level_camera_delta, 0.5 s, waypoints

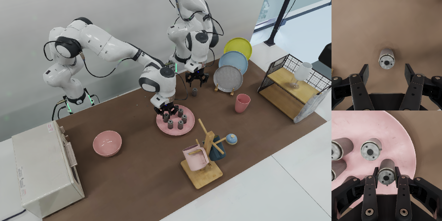R 2 1048 802, 0 100 1, -100 0 4, 33. L 186 1015 1021, 0 100 0, -100 0 4, 61. Camera 1100, 0 78 63, 100 0 0

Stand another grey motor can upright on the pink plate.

R503502501500500500468 L500500500500500500501
